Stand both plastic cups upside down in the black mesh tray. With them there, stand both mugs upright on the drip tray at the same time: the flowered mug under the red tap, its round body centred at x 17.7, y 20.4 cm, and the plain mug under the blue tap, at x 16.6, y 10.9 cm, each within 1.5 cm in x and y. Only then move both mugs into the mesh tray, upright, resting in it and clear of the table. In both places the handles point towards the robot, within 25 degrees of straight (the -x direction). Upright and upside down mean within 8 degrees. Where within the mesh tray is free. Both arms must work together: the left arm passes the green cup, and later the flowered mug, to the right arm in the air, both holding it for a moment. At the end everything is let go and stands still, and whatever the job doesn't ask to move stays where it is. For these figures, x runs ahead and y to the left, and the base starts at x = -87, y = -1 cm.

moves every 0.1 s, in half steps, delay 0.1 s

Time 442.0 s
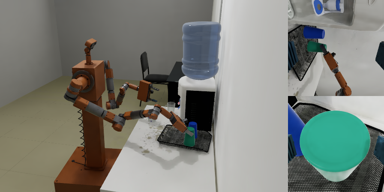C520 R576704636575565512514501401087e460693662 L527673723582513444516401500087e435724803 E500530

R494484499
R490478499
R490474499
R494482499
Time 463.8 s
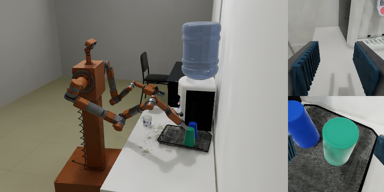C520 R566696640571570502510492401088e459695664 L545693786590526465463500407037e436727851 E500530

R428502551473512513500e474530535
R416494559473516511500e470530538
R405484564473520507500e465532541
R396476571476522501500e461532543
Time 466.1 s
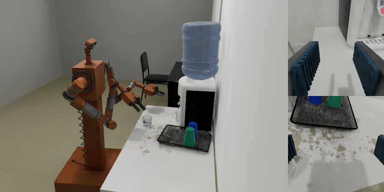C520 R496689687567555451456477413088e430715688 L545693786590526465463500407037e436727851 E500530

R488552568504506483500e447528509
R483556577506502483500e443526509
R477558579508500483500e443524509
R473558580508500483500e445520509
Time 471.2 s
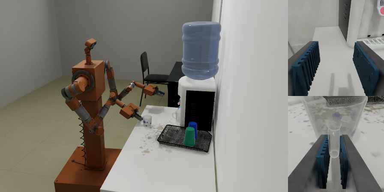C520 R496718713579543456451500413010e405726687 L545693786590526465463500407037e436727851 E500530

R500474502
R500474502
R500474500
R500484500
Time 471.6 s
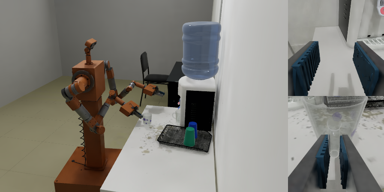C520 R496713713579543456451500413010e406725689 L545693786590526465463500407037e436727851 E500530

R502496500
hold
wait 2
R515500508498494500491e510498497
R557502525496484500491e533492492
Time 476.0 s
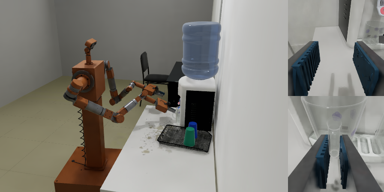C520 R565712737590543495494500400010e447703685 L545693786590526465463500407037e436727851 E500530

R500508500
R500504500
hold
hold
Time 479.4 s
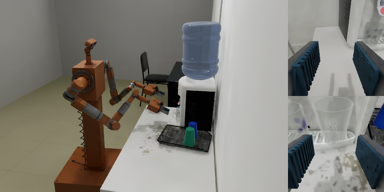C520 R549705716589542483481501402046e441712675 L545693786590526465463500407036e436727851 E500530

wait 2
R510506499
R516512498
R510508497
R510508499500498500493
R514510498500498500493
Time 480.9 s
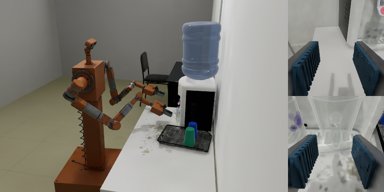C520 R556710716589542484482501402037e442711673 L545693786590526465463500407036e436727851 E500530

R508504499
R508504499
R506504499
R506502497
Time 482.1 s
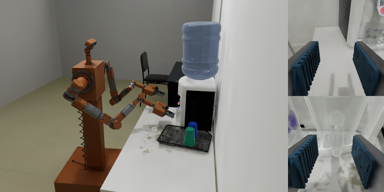C520 R560712715589542484482500402037e444710673 L545693786590526465463500407036e436727851 E500530

hold
R500500498500500500463
R500500500500500500463
R500502500500500500474
R500500498500500500486
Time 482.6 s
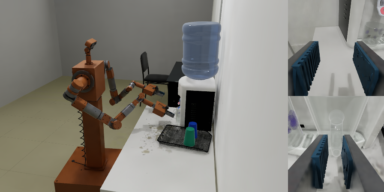C520 R560712715589542484482500402010e444710673 L545693786590526465463500407036e436727851 E500530

R500500500500500500491
R500500500500500500491
R500500500500500500491
R500494500
R500486500
R494486503
R490488503
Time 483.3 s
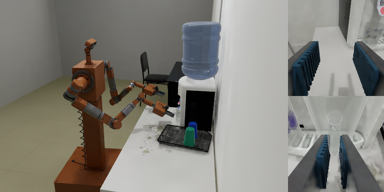C520 R559711715589543484482501402010e444710673 L545693786590526465463500407036e436727851 E500530

R482492504
R476496505
R474500505
R473500507
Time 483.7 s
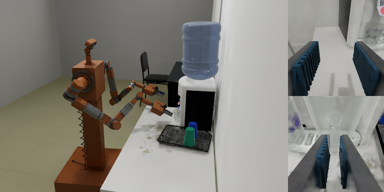C520 R554710715589543484481501402010e442711673 L545693786590526465463500407036e436727851 E500530

R473498507
R474498505
R474498505
R472498505
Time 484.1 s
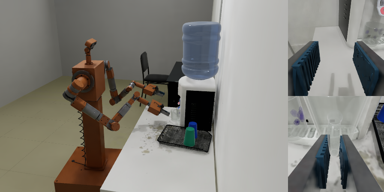C520 R549710716589543484481501402010e439713674 L545693786590526465463500407036e436727851 E500530

R474494503
R478492503
R488494501
R486490500
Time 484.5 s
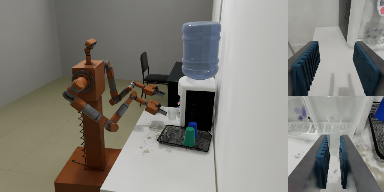C520 R544709717589543484481501402010e437715674 L545693786590526465463500407036e436727851 E500530

R480484498
R480484498
R479484496
R479482496
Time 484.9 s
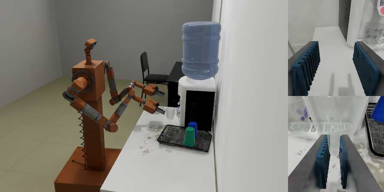C520 R540705716589543484482501402010e436716674 L545693786590526465463500407036e436727851 E500530

R480482498
R480484498
R479484496
R488490499
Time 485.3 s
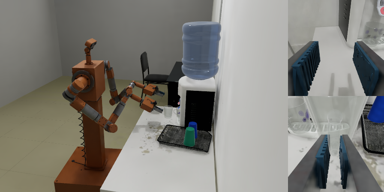C520 R535702715589543484482501402010e435716674 L545693786590526465463500407036e436727851 E500530

R498496500
hold
hold
R505504489e503502488
R517514458498496502491e506506453
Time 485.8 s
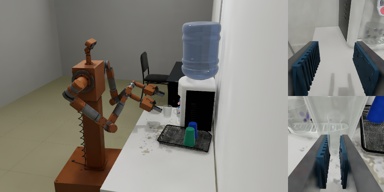C520 R535702715589543485482501402010e435717670 L545693786590526465463500407036e436727851 E500530

R530520418498492502491e509508412
R536516383500492502491e507508378
R532508363500492502491e503500363
R526494362498492498491e495492360
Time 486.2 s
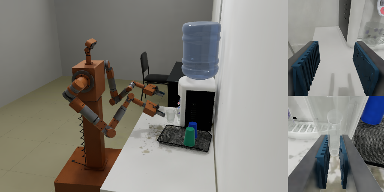C520 R541705694589545492490501400010e436717651 L545693786590526465463500407036e436727851 E500530

R517484373498494496491e489488372
R508480398500496496491e486486399
R502484435500496498491e488490437
R501494474e495496476
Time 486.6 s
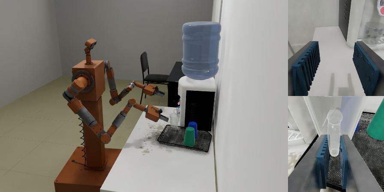C520 R543702673590543495495501400010e434715630 L545693786590526465463500407036e436727851 E500530

R499498494
hold
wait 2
R504512500
R510522501
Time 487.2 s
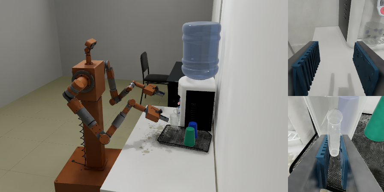C520 R544702673590542496495501400010e433715628 L545693786590526465463500407036e436727851 E500530

R510526499
R508524499
R504514500
R504514500
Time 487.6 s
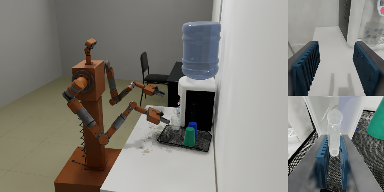C520 R545707673590543496495500400010e432716628 L545693786590526465463500407036e436727851 E500530

R506516499
R506516499
R504514500
R504514500
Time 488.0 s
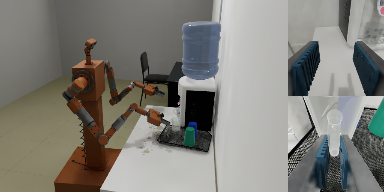C520 R547710673590543496495501400010e431717628 L545693786590526465463500407036e436727851 E500530

R504512500
R502508500
R502508500
R502508500
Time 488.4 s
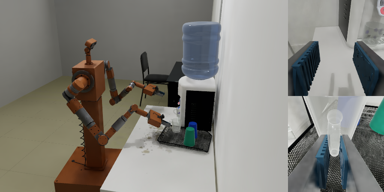C520 R547712673590543496495500400010e430717628 L545693786590526465463500407036e436727851 E500530

R502508498
R502508498
R502510500
R502510500
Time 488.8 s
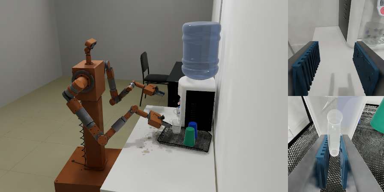C520 R548714673590543496495500400010e429718628 L545693786590526465463500407036e436727851 E500530

R502506500
R500506500
R500508500
R500508500
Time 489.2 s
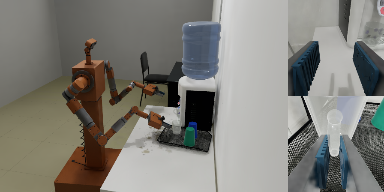C520 R548716673590543496495500400010e429718628 L545693786590526465463500407036e436727851 E500530

R500508500
R500510500
R500506500
hold
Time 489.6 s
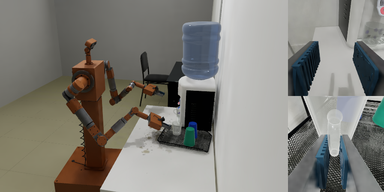C520 R548717673590543496495500400010e428719628 L545693786590526465463500407036e436727851 E500530

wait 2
R500500500500500500537
R500498500500500500537
R500500500500500500529
R500500500498500500517
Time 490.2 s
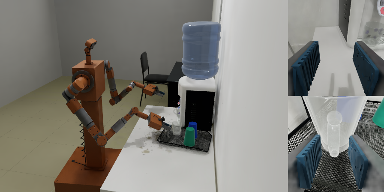C520 R548717673590542496495501400041e428719628 L545693786590526465463500407036e436727851 E500530

hold
hold
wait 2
R494490501
R490480501
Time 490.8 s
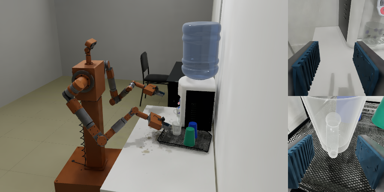C520 R548716673590543496495500400046e428718628 L545693786590526465463500407036e436727851 E500530

R488474501
R488474501
R488474501
R488476499
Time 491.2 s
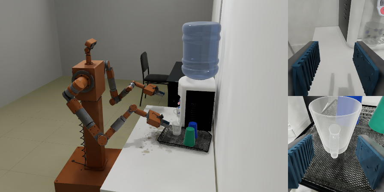C520 R545711673590542496495500400046e429718628 L545693786590526465463500407036e436727851 E500530

R488476499
R488476499
R488474501
R488474501
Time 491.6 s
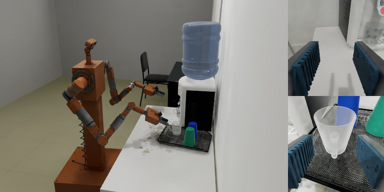C520 R542705673590542495495500400046e431717628 L545693786590526465463500407036e436727851 E500530

R488474501
R490474501
R494486501
hold
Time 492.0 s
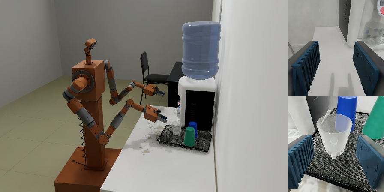C520 R540701673591542495495500400046e432716628 L545693786590526465463500407036e436727851 E500530

hold
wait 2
L506504497e503500496
L515518492500494504500e506502481
L526536483499486506500e508504463
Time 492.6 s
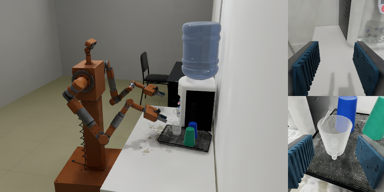C520 R540701673591542495495500400046e432716628 L546696786590528467465500406036e436727849 E500530

L535546470497482506500e508506449
L535554457499478506500e510504434
L533552444498478502500e509502422
L528546430498480500500e510498416
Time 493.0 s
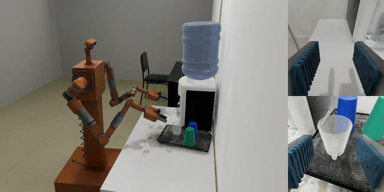C520 R540701673591542495495500400046e432716628 L554707778593531482482497402036e438728836 E500530

L520536419500480498500e511494412
L515520406501484494500e511488410
L506506399503488490500e510486414
L498496400502492486500e506484421
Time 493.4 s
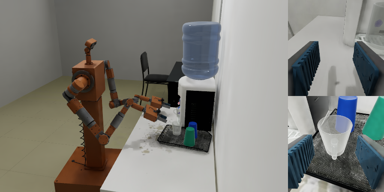C520 R540701673591542495495500400046e432716628 L557712758596526494494499400036e440726818 E500530

L492488404500496486500e504482431
L490484417501498488500e503484443
L490482435501500490500e503486457
L493490461499502494500e501492476
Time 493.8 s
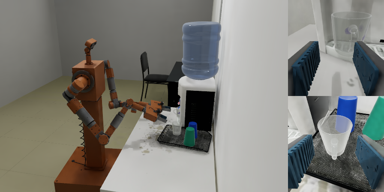C520 R540701673591542495495500400046e432716628 L555709741599517496496500400036e441723806 E500530

L498496486e499498492
L500500498
hold
hold
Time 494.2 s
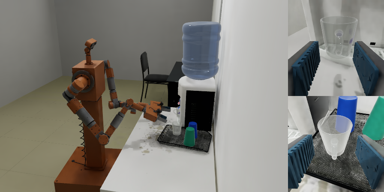C520 R540701673591542495495500400046e432716628 L555708739599516496496500400036e441722804 E500530

hold
L508504499
L516508496
L516508496
L514506498500502500500
L514504498
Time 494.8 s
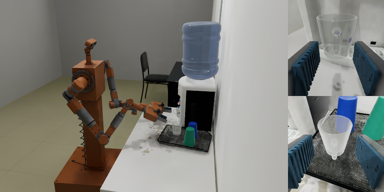C520 R540701673591542495495500400046e432716628 L557710737599516494494500400036e443721804 E500530

L512504499
L510506499
L510504499
L510502499
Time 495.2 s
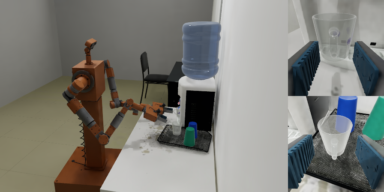C520 R540701673591542495495500400046e432716628 L560711737599516494494500400036e445720803 E500530

L510502499
L510502499
L508500501
L508500501
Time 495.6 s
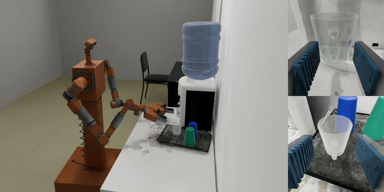C520 R540701673591542495495500400046e432716628 L562711737599516494494500400036e446720803 E500530

L504502500
L504502500
L508502499
L508500499
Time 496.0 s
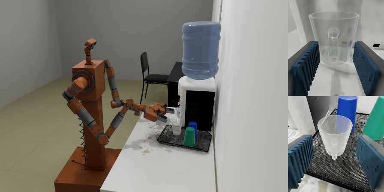C520 R540701673591542495495500400046e432716628 L563712737599516494494500400036e447719803 E500530

L508500499
L508502499
L508500501
L508500499
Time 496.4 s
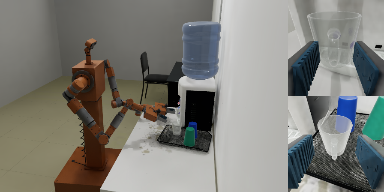C520 R540701673591542495495500400046e432716628 L565712737599516494494500400036e448719803 E500530

L504500500
hold
hold
hold
L500502500500502500464
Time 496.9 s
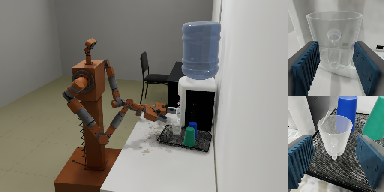C520 R540701673591542495495500400046e432716628 L565712737599516494494500400036e448718803 E500530

L500500500500502500464
L500500500500500500474
L500500500500500500486
L500500500500500500491
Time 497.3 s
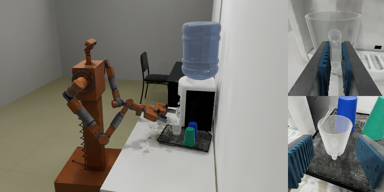C520 R540701673591542495495500400046e432716628 L565712736599516494493500400010e448718803 E500530

L500500500500500500491
L500500500500500500491
L500494500
L500486500
L494486499
L488488499
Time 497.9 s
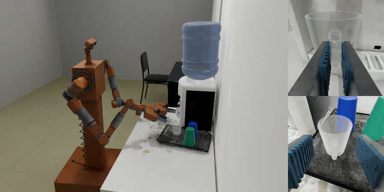C520 R540701673591542495495500400046e432716628 L565711736598516494494500400010e448719803 E500530

L480494500
L474498499
L484500498
L484500498
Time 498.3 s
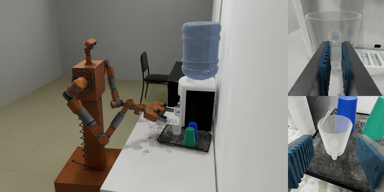C520 R540701673591542495495500400046e432716628 L561711738598517495495500400010e445720803 E500530

L476496499
L484498498
L484500498
L478498499
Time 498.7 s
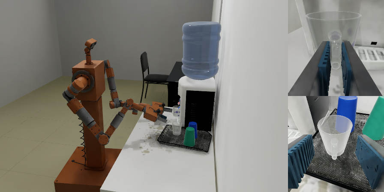C520 R540701673591542495495500400046e432716628 L557710737599516495495500400010e443721803 E500530

L486500498
L486500498
L482496498
L484498498
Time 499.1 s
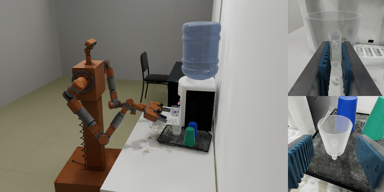C520 R540701673591542495495500400046e432716628 L553710737598517495495500400010e441722803 E500530

L486496498
L486494498
L486492498
L490494499e481504490
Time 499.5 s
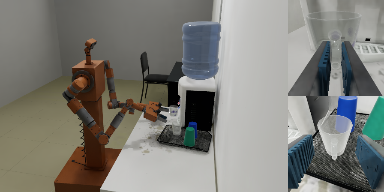C520 R540701673591542495495500400046e432716628 L550709737598517495495500400010e438723803 E500530

L486490498e478504487
L479486496
L487488495
L490490497
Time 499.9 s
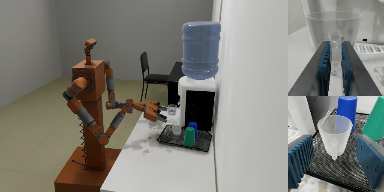C520 R540701673591542495495500400046e432716628 L547707736598517495495500400010e435724801 E500530

L481484496
L487488495
hold
hold
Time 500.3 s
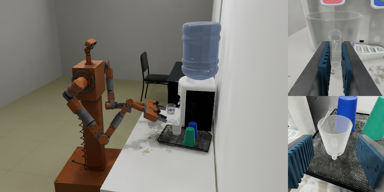C520 R540701673591542495495500400046e432716628 L545705735598517495495500400010e433724800 E500530

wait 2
L489500489500504496491e493506505
L458504457498514486491e469514514
L422508421498526480491e446524519
L393516402498534480491e434526522
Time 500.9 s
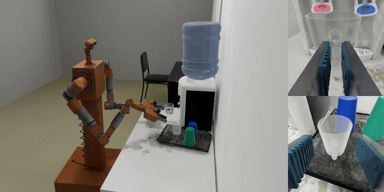C520 R540701673591542495495500400046e432716628 L536703725598506484484500401010e428726802 E500530

L388522409496534484491e438522522
L420520441499522492491e458514515
L469510480500508498491e482504504
L496502497
